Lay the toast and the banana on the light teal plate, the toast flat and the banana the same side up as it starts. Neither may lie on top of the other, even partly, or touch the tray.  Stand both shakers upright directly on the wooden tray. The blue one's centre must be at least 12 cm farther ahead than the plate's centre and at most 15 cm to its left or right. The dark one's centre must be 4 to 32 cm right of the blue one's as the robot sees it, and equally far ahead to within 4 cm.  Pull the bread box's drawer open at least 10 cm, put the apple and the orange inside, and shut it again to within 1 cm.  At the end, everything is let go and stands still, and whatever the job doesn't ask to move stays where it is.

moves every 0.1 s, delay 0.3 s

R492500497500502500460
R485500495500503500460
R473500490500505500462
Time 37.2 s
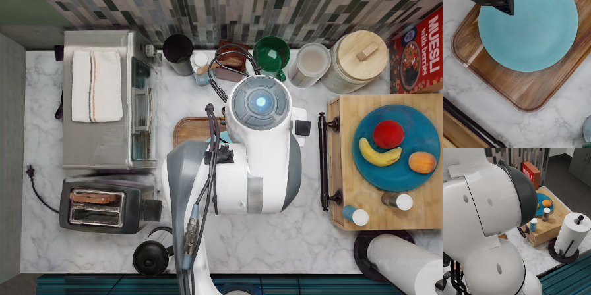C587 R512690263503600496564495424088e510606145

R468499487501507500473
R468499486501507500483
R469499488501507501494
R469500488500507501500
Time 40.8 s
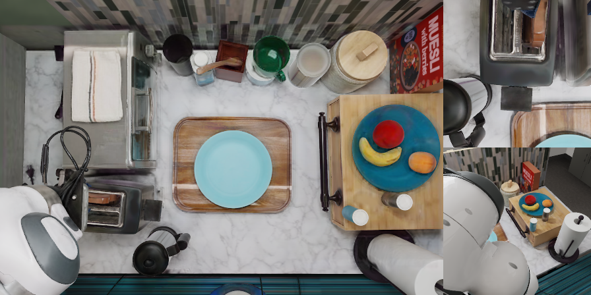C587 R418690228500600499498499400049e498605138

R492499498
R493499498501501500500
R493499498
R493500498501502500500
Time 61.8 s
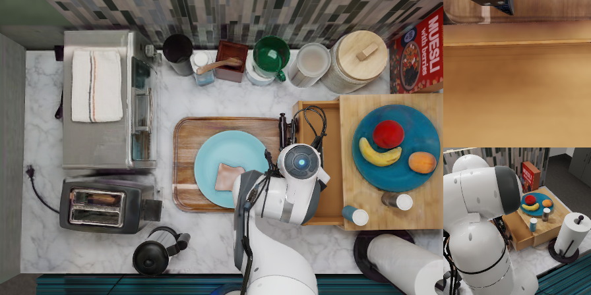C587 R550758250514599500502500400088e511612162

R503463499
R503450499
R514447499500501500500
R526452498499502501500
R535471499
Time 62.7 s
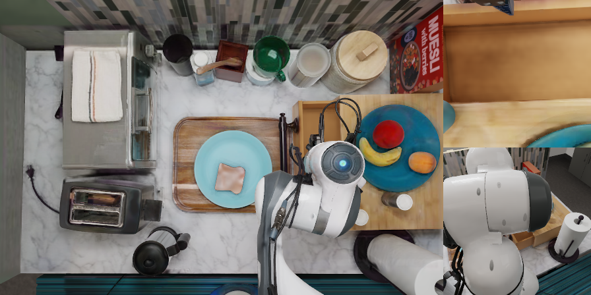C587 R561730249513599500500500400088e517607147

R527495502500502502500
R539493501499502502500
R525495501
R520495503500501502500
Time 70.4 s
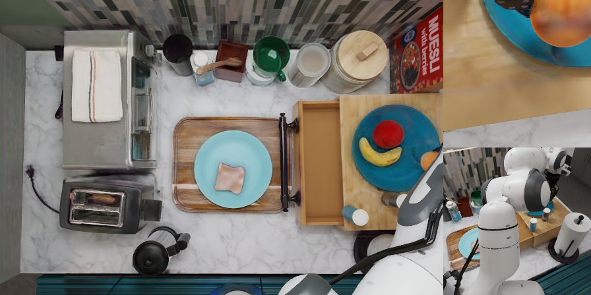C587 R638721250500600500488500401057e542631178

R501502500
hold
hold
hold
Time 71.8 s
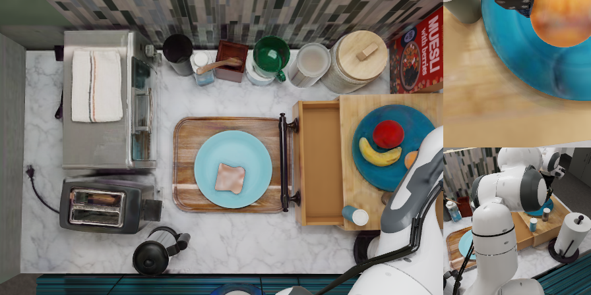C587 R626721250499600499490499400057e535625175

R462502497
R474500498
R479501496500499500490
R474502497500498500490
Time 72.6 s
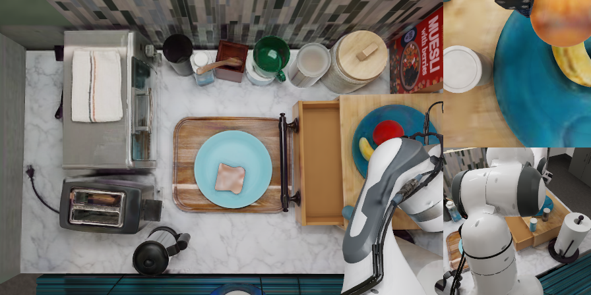C587 R603722248500600500495500400057e526614164

R461505498
R475502499
R480508497501499499490
R475513498500498500490
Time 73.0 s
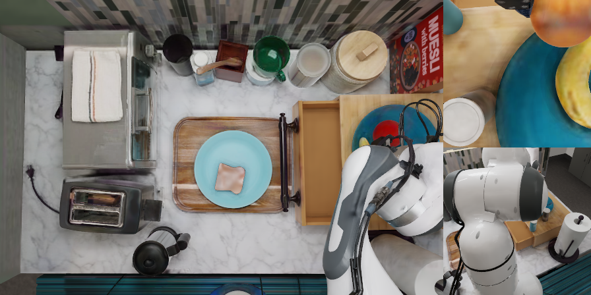C587 R590723247499600499498499400057e522611158

R464516498500497500490
R478509499
R489516498
R490527498
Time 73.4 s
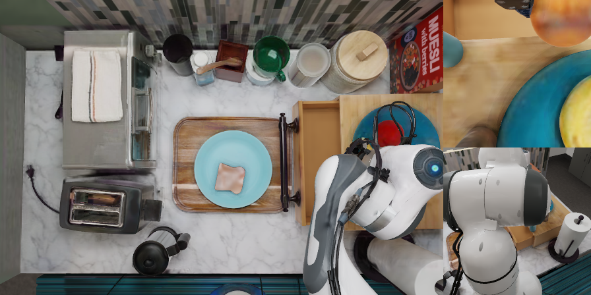C587 R579727247500600499500499400057e520609153

R485536500501499500490
R490523502
R497520502
R501526500
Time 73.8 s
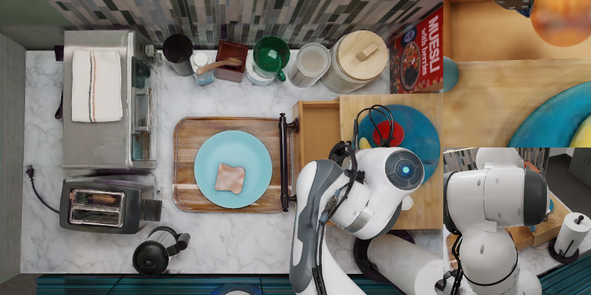C587 R573735246500600499501499400057e519609153

R501538500
R500529502
R499518503
R500514501
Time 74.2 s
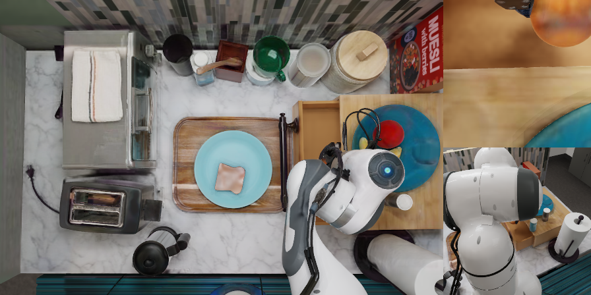C587 R571746245500600499502499400057e519611158

R501518500
R500517501
R499511502
R500508501
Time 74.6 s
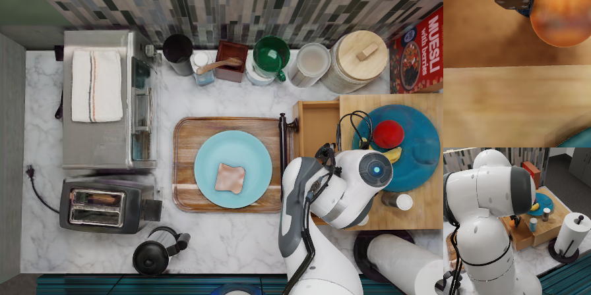C587 R571755246500600499502499400057e519614165

R501508500
R500508500
R500508501
R500508501
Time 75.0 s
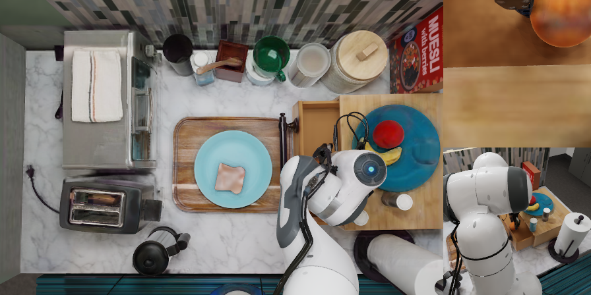C587 R571760246500600499502499400057e519615168

R500506501
R500503501
hold
hold
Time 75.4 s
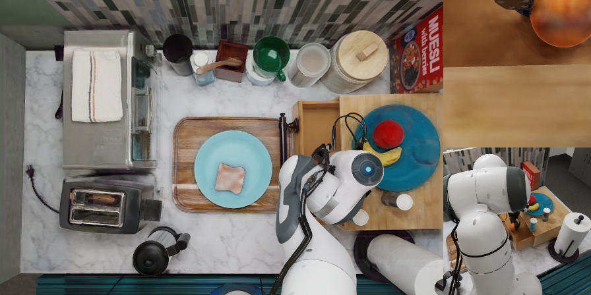C587 R571763246500600499502499400057e519616170

hold
R500500500500500500531
R500500500500500500531
R500499500500500500531
R500498500500500500524
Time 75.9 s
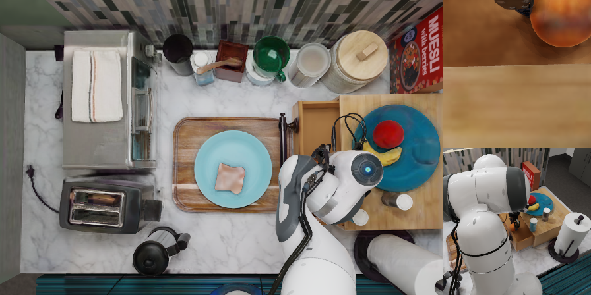C587 R571763246500600500502500400057e519617170

R500492500500500500514
R500486499500500500505
R501468498
R501455498
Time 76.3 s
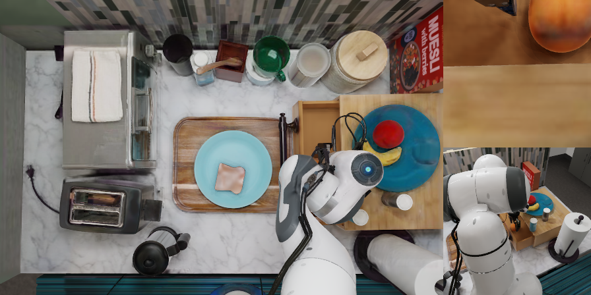C587 R571763246500600500502500400086e519616169

R508450503499493500500
R516456507499486500500
R523470510499483500500
R523476510499483500500
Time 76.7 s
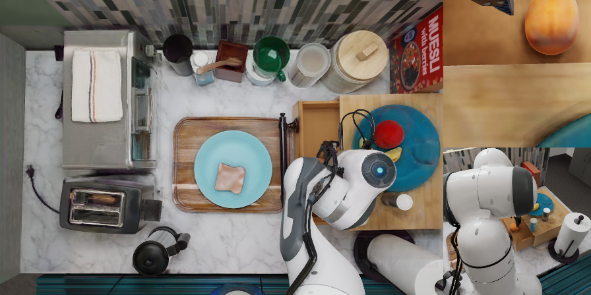C587 R572748247500600501504501400088e519612162

R523481511499483500500
R523482512499483500500
R523484512499483500500
R522485513500482500500
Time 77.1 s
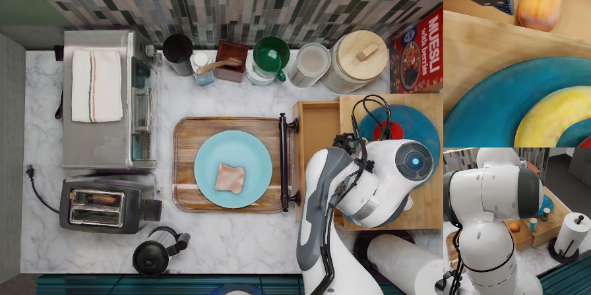C587 R581735251500600501529500404088e521612160

R522486513500482501500
R522486512499483501500
R523485512499483500500
R522485513500483500500
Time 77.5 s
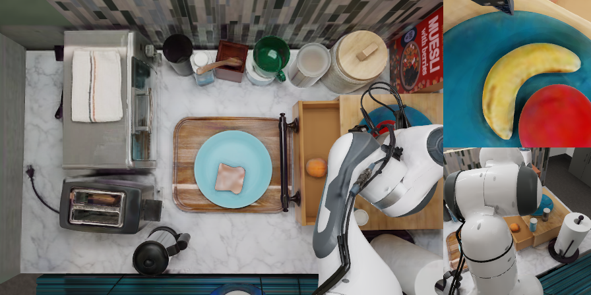C587 R590728257501600501554500416088e524614165

R522485512500483501500
R523486512499482501500
R513492508499490500500
R510493507499492500500
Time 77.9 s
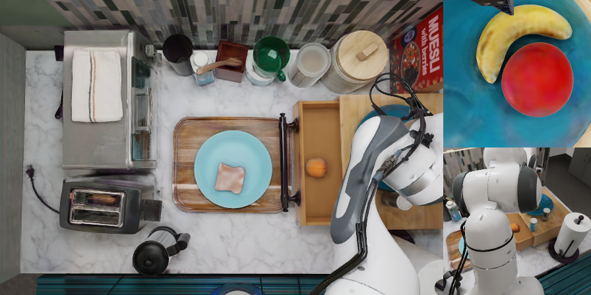C587 R600722262501600501574500433088e527618170

R512491506500489500500
R516489507500490500500
R509495504499495501500
R505497504499495500500
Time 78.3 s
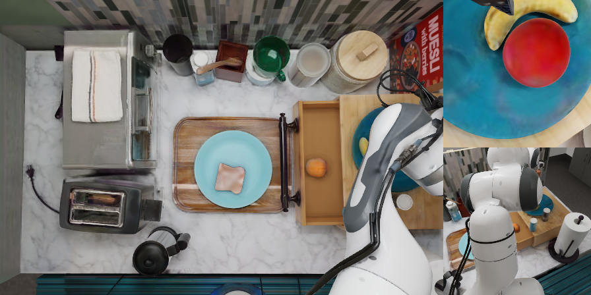C587 R606718265500600500585500448088e531622174

R506496505500494500500
R508495503500495500500
R506496502499496500500
R505496503499496500500
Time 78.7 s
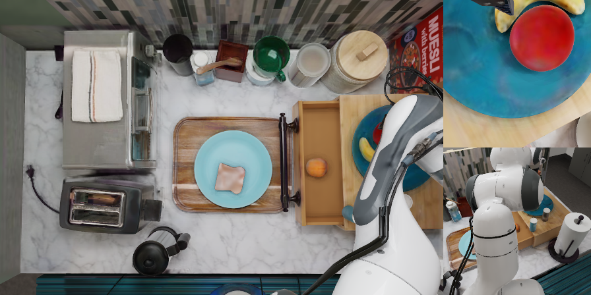C587 R610715268500600500590500457088e534625176

R505496503500496500500
R507496502500496500500
R504497501
hold
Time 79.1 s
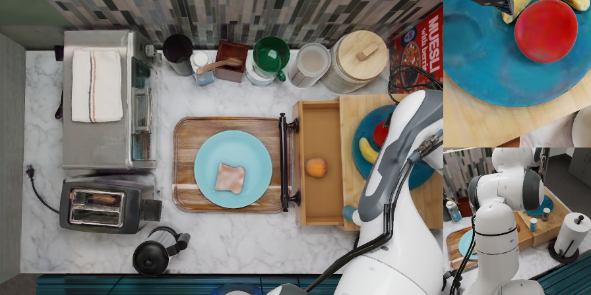C587 R612714269500600500593500463088e536627178

hold
hold
hold
R500507500
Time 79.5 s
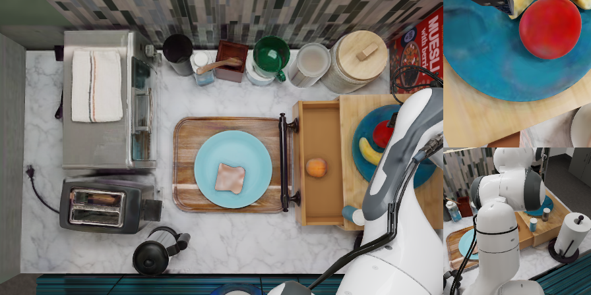C587 R614713269500600500594500466088e537628178

R500513500
R501527501
R501532501
R501530501
R501522501
R500517500
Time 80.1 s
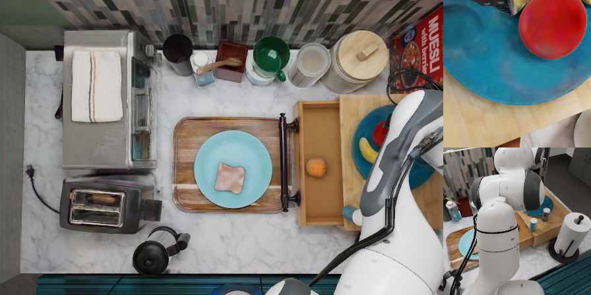C587 R614720269500600500594500465088e537629179

R500515500
R500513501
R500509501
R500508500
